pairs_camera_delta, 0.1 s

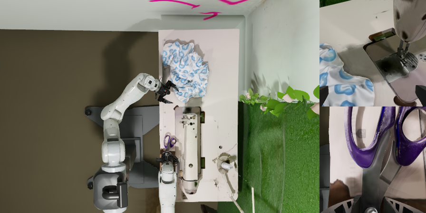R 50 327 1960, 0 -39 92, 100 1 0, 19. L 94 -67 1846, 71 38 60, -49 87 2, 80. Camera 1988, 0 3 -100

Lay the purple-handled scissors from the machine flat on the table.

R: position x=+0 y=-2 z=+16 rotation rx=+0.4 ry=+0.0 rz=+0.3 grip=-19
